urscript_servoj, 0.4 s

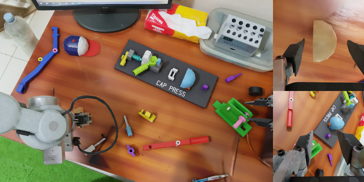R joints 41 18 -72 99 27 18 -64, 461 -205 247, 11 61 -79, 77 45 45, 36. L joints 125 43 -58 -128 21 17 48, 337 241 36, 25 9 -96, -35 94 0, 66. Camera 240 4 842, 29 10 -95, 32 -95 0
servoj([0.7199, 0.3196, -1.2497, 1.7225, 0.4674, 0.3075, -1.1222]) # right
rq_move(156) # right
servoj([2.1894, 0.7451, -1.0188, -2.2272, 0.3692, 0.3035, 0.8358]) # left
rq_move(73) # left

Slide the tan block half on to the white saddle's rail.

rq_move(153) # right
servoj([2.1961, 0.7478, -1.0188, -2.2212, 0.3707, 0.3047, 0.8329]) # left
rq_move(82) # left
